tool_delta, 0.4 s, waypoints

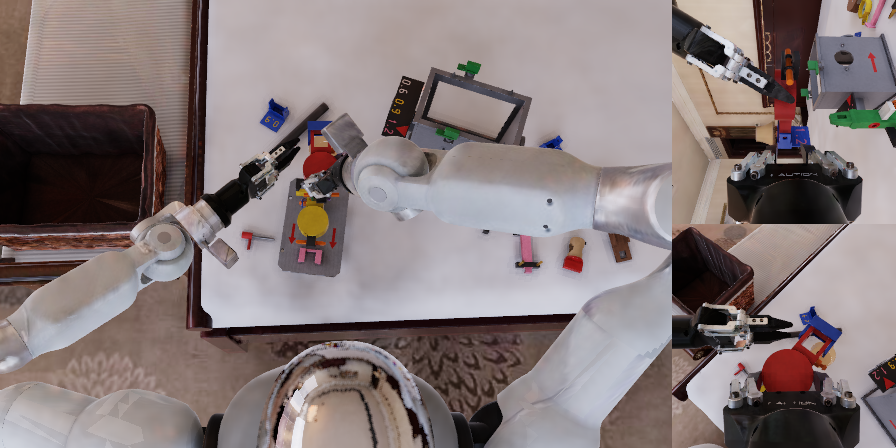R -15 956 407, -33 86 38, 76 0 65, 64. L -62 961 456, 73 4 68, -1 100 -4, 31. Camera 1278, 1 95 31, 100 -1 0

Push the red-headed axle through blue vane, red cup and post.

R469470534495500510459 L488558467473499478501
